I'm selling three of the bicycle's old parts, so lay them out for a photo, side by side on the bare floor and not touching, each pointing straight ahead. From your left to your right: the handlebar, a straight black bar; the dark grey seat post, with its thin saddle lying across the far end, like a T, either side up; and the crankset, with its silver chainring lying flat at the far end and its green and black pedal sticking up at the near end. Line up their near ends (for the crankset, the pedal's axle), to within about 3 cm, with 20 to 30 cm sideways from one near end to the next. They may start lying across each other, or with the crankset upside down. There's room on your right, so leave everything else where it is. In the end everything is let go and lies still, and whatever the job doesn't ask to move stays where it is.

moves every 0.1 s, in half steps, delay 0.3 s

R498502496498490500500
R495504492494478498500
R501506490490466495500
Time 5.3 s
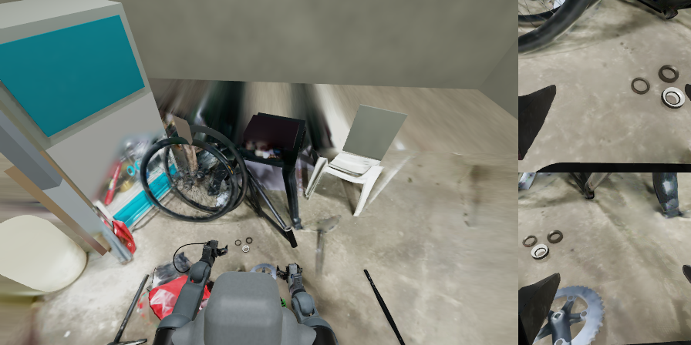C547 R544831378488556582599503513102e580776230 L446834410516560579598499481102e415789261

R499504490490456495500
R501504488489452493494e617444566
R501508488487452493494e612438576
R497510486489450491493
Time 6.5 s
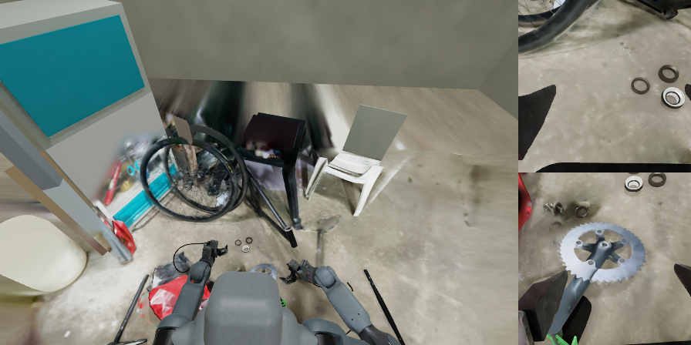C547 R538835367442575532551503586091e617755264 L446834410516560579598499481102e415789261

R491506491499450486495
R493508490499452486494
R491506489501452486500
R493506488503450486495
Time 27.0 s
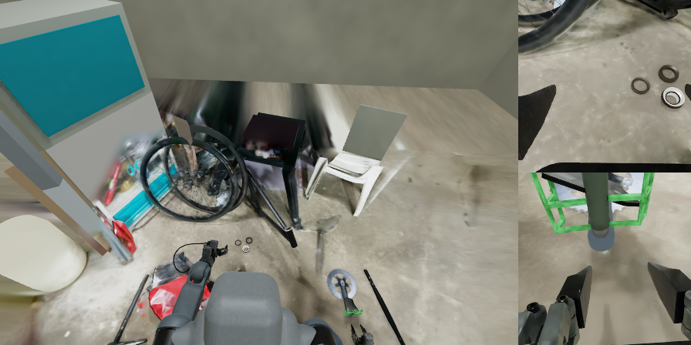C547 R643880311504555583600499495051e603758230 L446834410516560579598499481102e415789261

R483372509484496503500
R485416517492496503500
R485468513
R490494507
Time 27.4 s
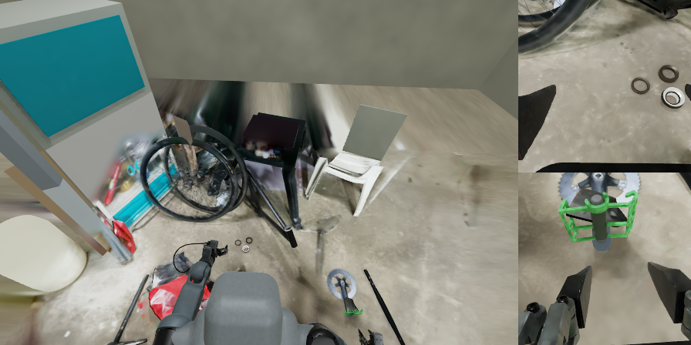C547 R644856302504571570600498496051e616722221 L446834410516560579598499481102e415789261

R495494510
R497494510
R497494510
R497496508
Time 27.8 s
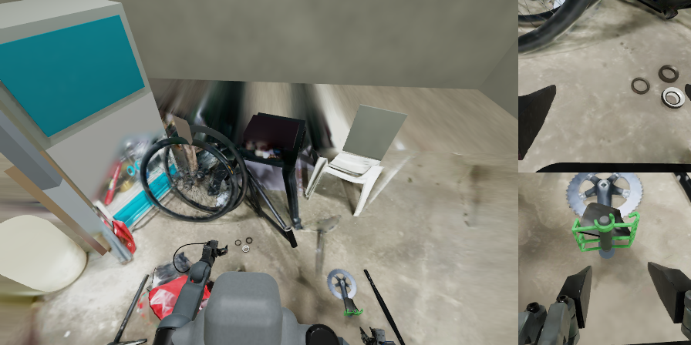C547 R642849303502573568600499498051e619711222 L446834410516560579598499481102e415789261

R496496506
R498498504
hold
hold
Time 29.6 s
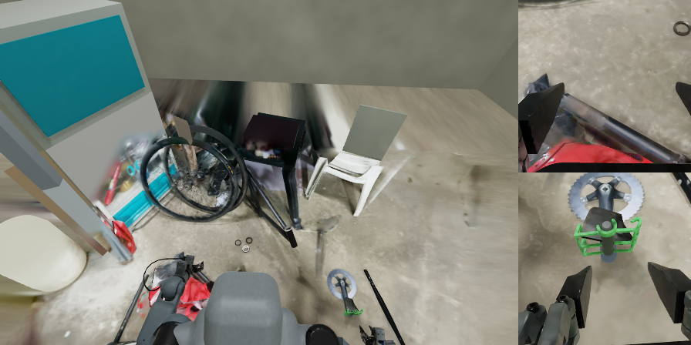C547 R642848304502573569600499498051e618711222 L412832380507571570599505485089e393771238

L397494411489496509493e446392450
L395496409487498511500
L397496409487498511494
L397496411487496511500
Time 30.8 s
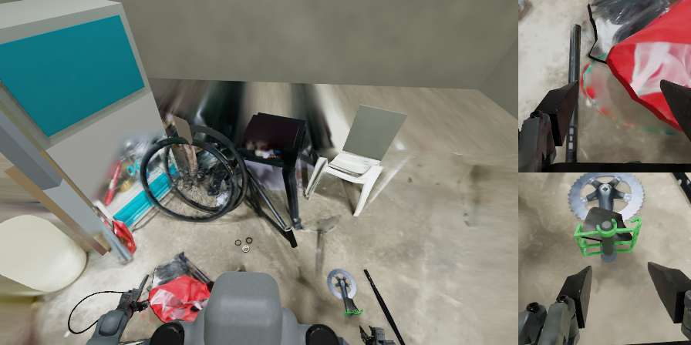C547 R642848304502573569600499498051e618711222 L353829328489586550597520489067e378722213

L419562408485498511500
L431582411485498511500
L450596423487498511500
L463602432489498509500
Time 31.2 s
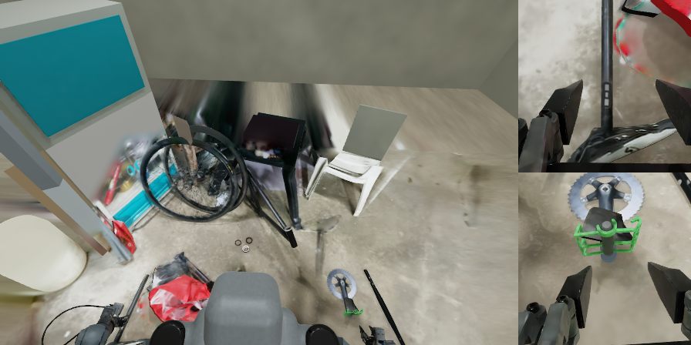C547 R642848304502573569600499498051e618711222 L334834311481588542596526488061e377714212

L476592448490498507500
L479578457492498507500
L488556473494500504500
L491540481
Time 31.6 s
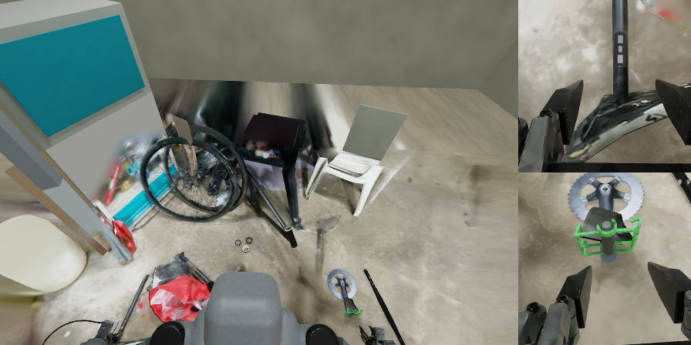C547 R642848304502573569600499498051e618711222 L325850298475590535594532487061e375718214

L494518494e504520502
L496506498e506512498
hold
hold
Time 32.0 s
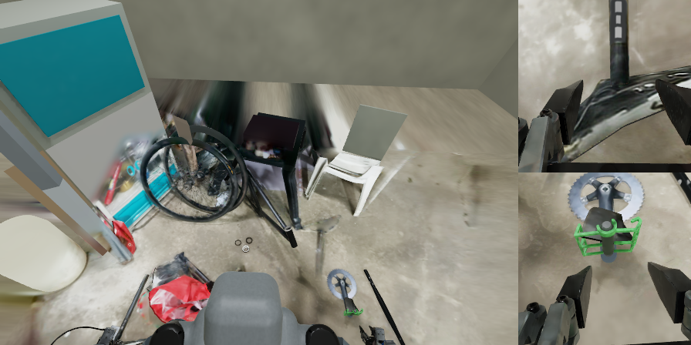C547 R642848304502573569600499498051e618711222 L322862291472591531593534486061e375725217

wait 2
L495528510
L491556521500498500500
L492552523
L488552523
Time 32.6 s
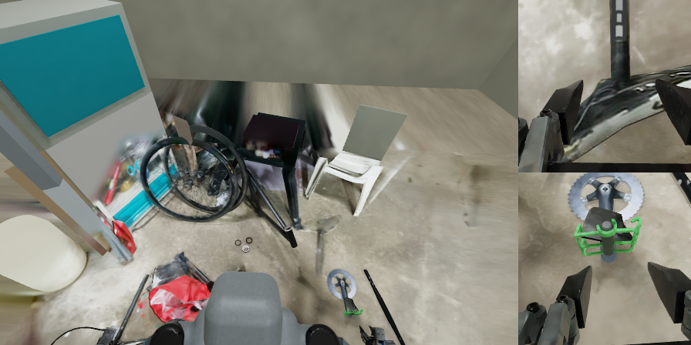C547 R642848304502573569600499498051e618711222 L322863291471591531593534486061e375727217

L485554521502498500500
L487552521
L493532511
L493526509
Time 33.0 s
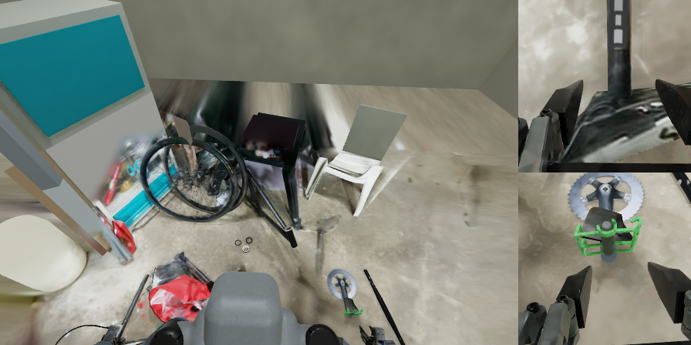C547 R642848304502573569600499498051e618711222 L320874296471590531593534487061e374736223

L493526509
L493526511
L495520508
L496516506
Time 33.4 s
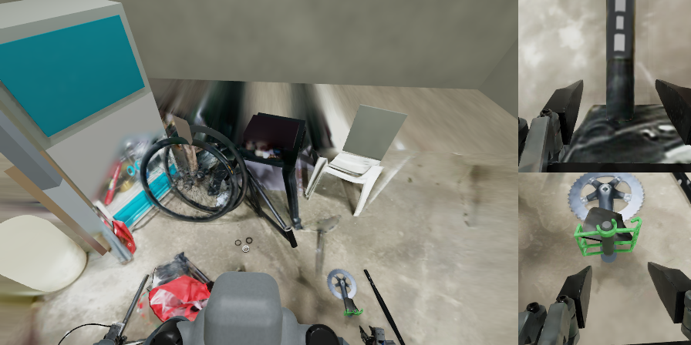C547 R642848304502573569600499498051e618711222 L318880298471590531593534488061e374742227

L496516504
L498516504
L498516504
L498514506
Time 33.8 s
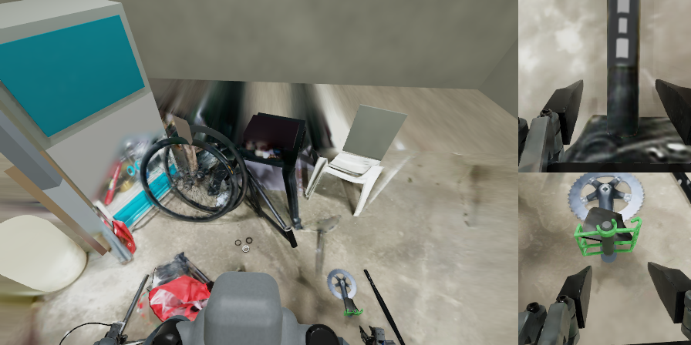C547 R642848304502573569600499498051e618711222 L316884300471590531593534488061e375746230

L498508504500500500460
L500504502500502500460
L502502500500502500460
L502502500500500500469
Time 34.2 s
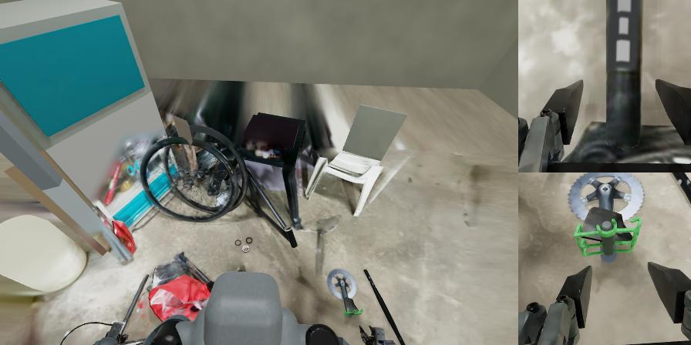C547 R642848304502573569600499498051e618711222 L316887300471590531593534488056e375749232

L496500500500500500476
L496498500500500500478
L498498500500500502478
L498498500500500502479
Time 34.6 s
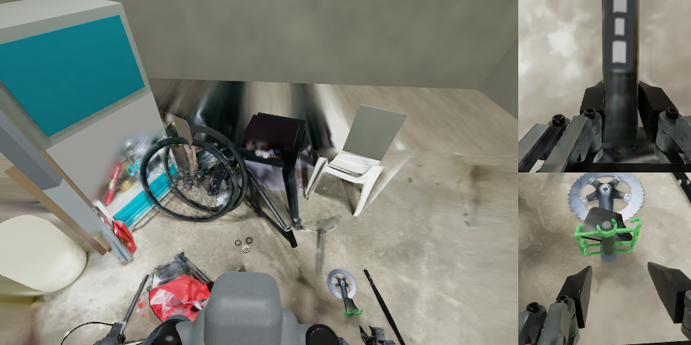C547 R642848304502573569600499498051e618711222 L316887300472591531593534487023e375749233

hold
hold
hold
hold
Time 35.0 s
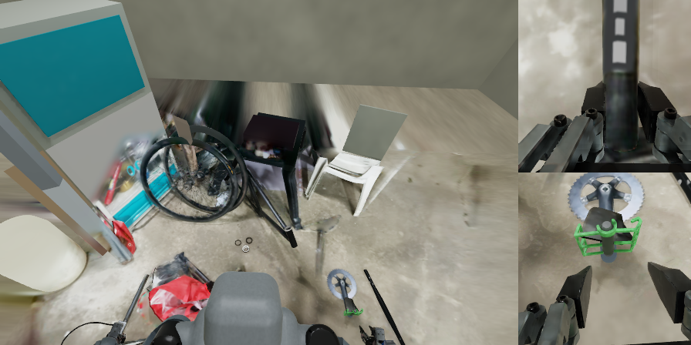C547 R642848304502573569600499498051e618711222 L316887300471590531593534487022e375748232

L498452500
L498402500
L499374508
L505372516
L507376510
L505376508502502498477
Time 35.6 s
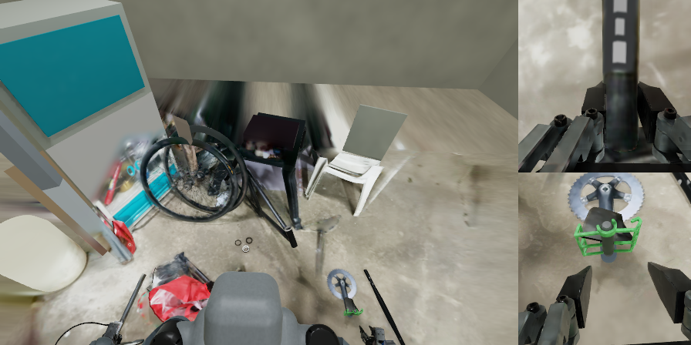C547 R642848304502573569600499498051e618711222 L315876299470591530593534488022e373739227

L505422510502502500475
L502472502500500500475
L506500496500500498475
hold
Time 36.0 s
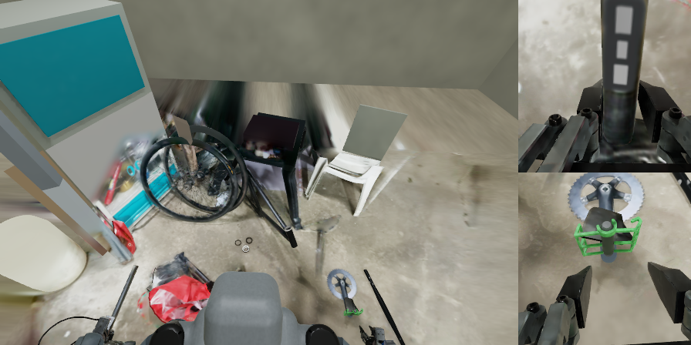C547 R642848304502573569600499498051e618711222 L315853301471590532593534487027e372723220

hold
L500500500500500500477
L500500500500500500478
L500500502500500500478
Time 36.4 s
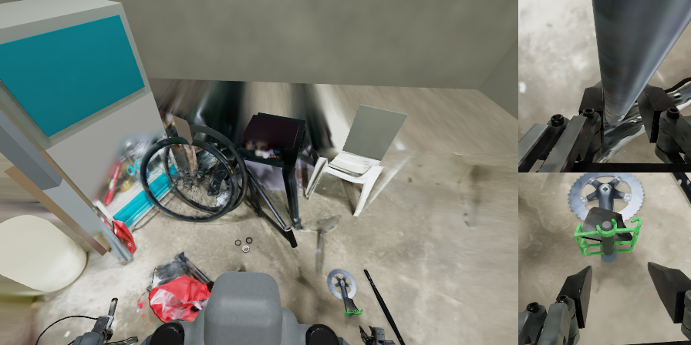C547 R642848304502573569600499498051e618711222 L316851300471591531593534487024e372721219

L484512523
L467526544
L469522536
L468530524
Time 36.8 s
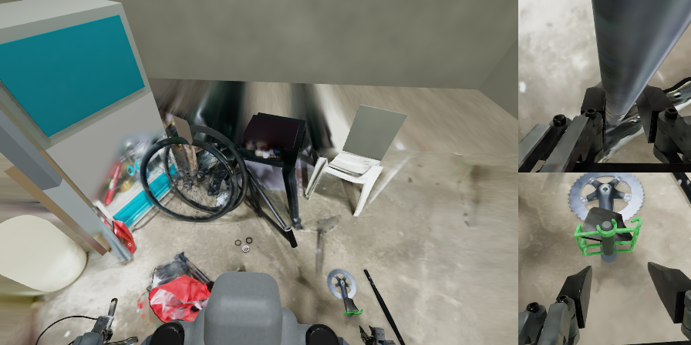C547 R642848304502573569600499498051e618711222 L316851301472591532593534487023e371722220

L464542529
L469536514
L471544508496496502490
L473558514
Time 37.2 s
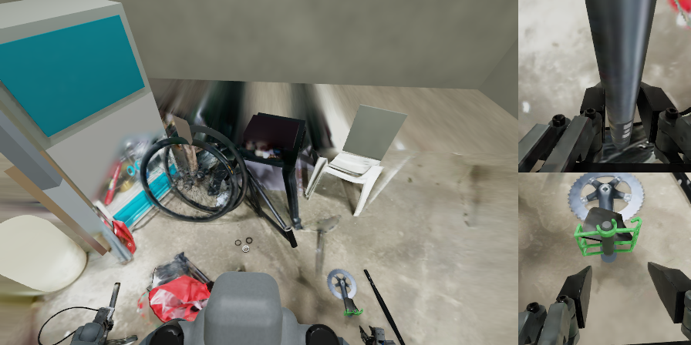C547 R642848304502573569600499498051e618711222 L311855312472590534593534487023e367727228

L478550502494496500490
L482556495492498501490
L484568501492498499490
L489560493492498499490
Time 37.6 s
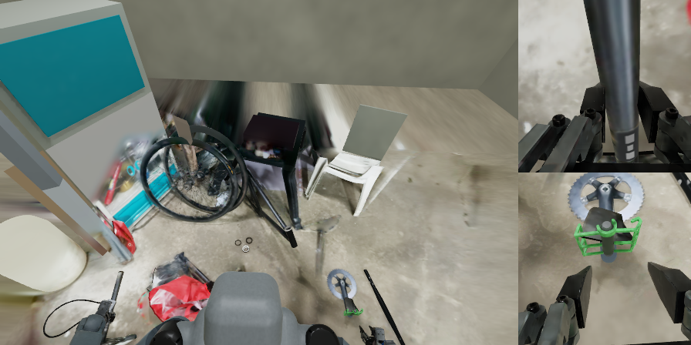C547 R642848304502573569600499498051e618711222 L306861321471589535593535488023e365734238

L497562488492496499490
L501568488492498499490
L507568489494498496490
L509548481494498496490
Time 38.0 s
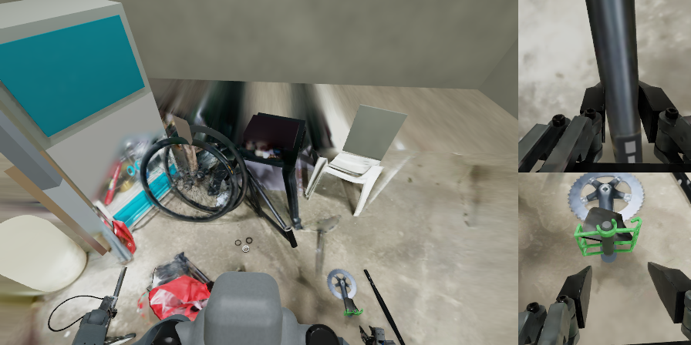C547 R642848304502573569600499498051e618711222 L302869327471589535593536488023e365742246

L507538483
L505534492
L506536494
L508532493
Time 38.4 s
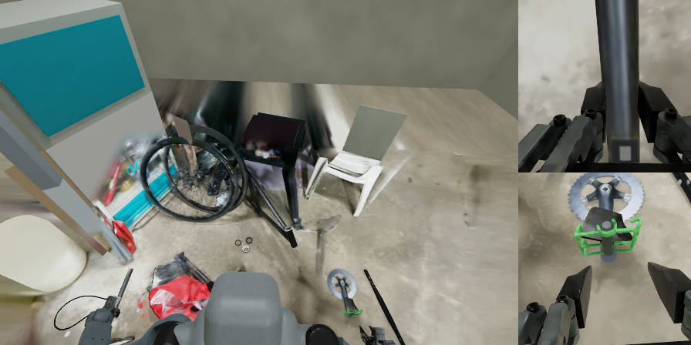C547 R642848304502573569600499498051e618711222 L302878328471590533593535488022e367749251

L507528491
L507524491
L508524493
L508524493
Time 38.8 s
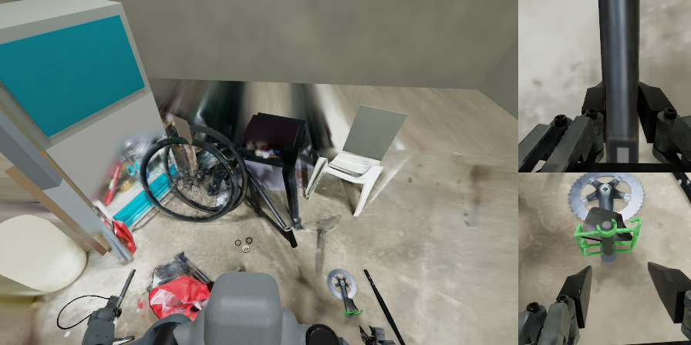C547 R642848304502573569600499498051e618711222 L302882329471590533593535488022e369753254

L510522493
L507516491
L507510491
L509508489
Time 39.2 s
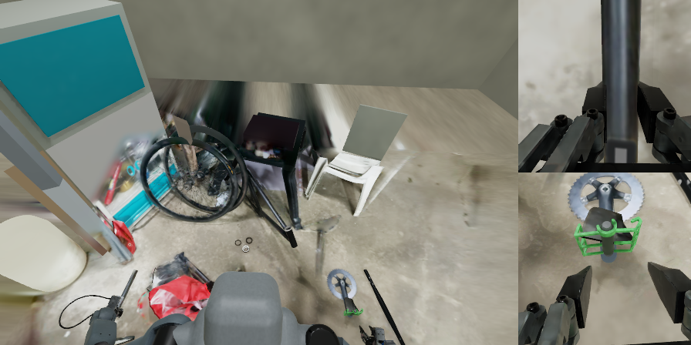C547 R642848304502573569600499498051e618711222 L302885330471590533593535488022e370755256

L509508489
L507508491
L507508491
L506506494
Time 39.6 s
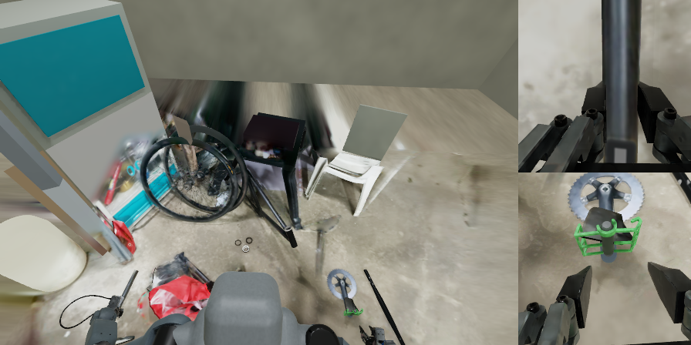C547 R642848304502573569600499498051e618711222 L302885330471590533593535488022e370756257

L504504496
L502502498
hold
hold
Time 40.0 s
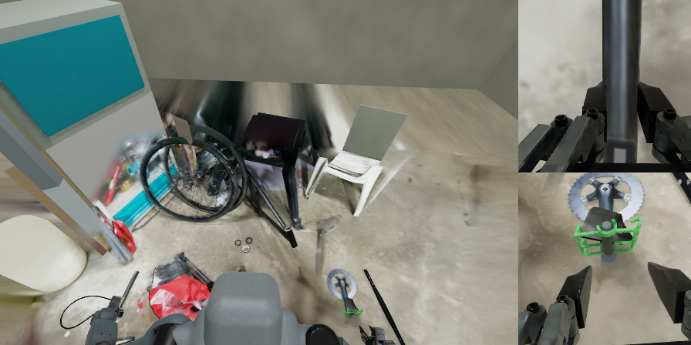C547 R642848304502573569600499498051e618711222 L303886329471590532593534487021e370756257

hold
L500506498
L500512500
L500510500500500500533
L500504502500500500533
L496498504502500502528
L493492511502500502510
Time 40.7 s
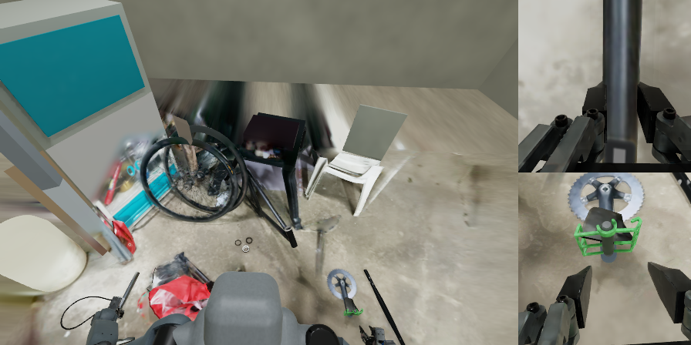C547 R642848304502573569600499498051e618711222 L303888328471591531593534488023e371757257

L495492510
L497494510
L495494510
L497494508
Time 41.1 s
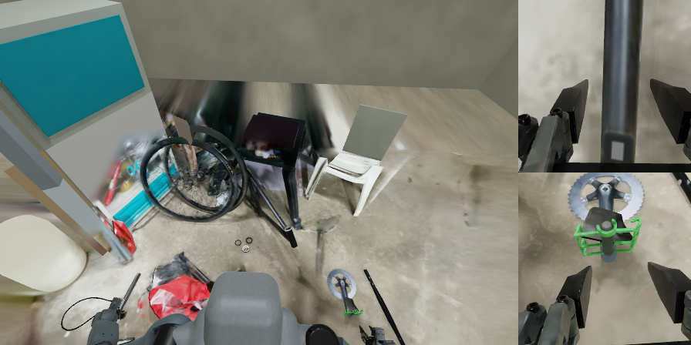C547 R642848304502573569600499498051e618711222 L304889327471591531593533488052e371757258

L496496504
hold
hold
hold
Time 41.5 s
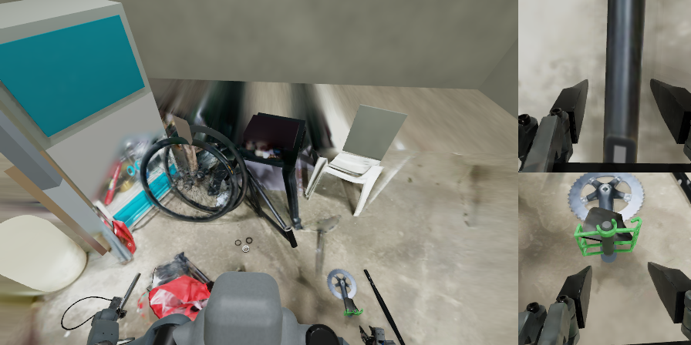C547 R642848304502573569600499498051e618711222 L303888329471591531593534488053e371757258

L494498470500502500500
L490498441500504500500
L489500435
L494500438498502500500
L494496444500504500500
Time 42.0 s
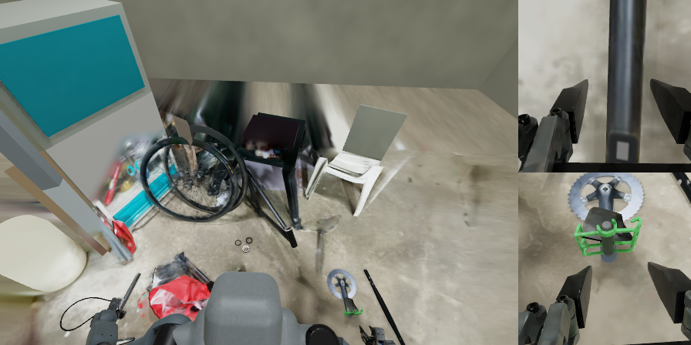C547 R642848304502573569600499498051e618711222 L303888326471590532593534487053e371756256

L492498440
L495500464
L496500472
L498500474502502500500
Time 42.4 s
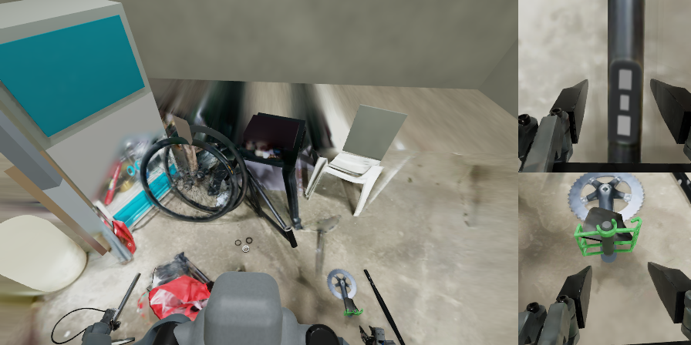C547 R642848304502573569600499498051e618711222 L301887315472590533593534485053e370753251

L498502466
L498502470
L498500478
L499500482
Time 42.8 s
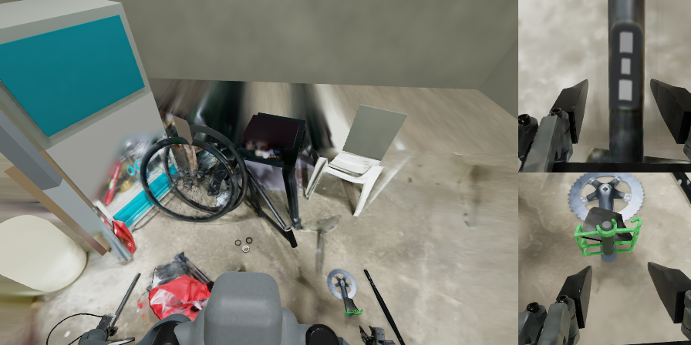C547 R642848304502573569600499498051e618711222 L300887308472590533592535484053e370752247

L499502484500502500500
L499502482
L501502480
L503502486498500498460
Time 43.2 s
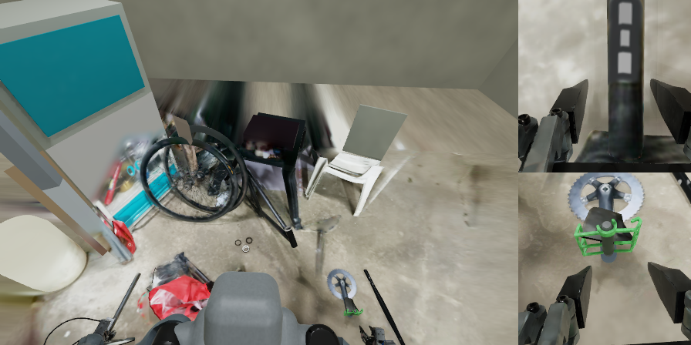C547 R642848304502573569600499498051e618711222 L299887305472590533592535483053e370751246

L504502494500500498460
L502500500500500500460
L498500500500498502476
L498500500500498500478
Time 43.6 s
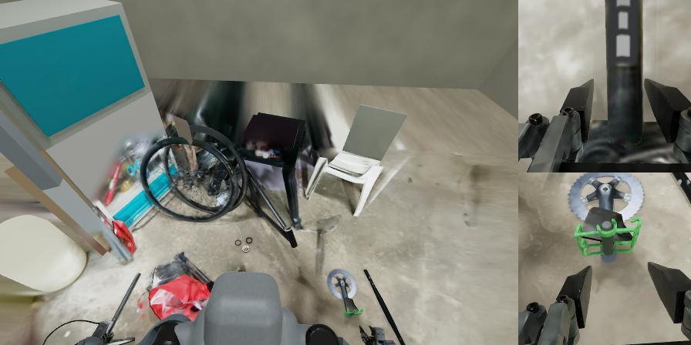C547 R642848304502573569600499498051e618711222 L299887302473590533592534482034e370751245

L498498500500500500479
L498498500500500500479
hold
hold
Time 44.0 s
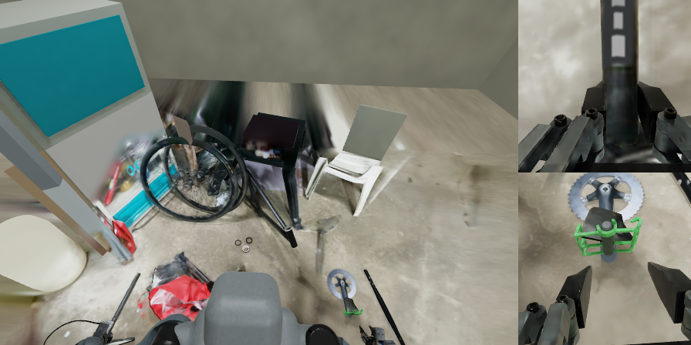C547 R642848304502573569600499498051e618711222 L299887302473590533592534483022e370750244

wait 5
L498474500
L500450500
L498436504
L504436506
L504462504
L502488502
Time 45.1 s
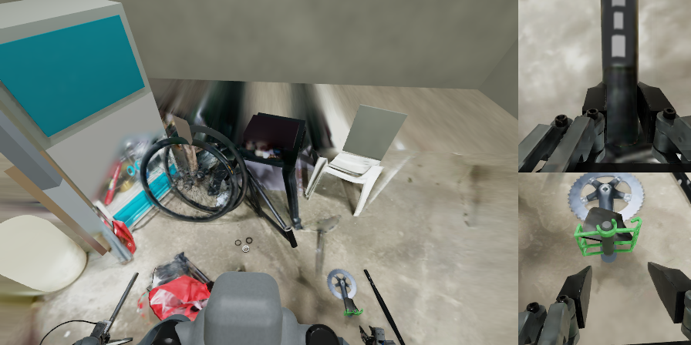C547 R642848304502573569600499498051e618711222 L299881301472590533592534483021e368745242

hold
hold
hold
hold
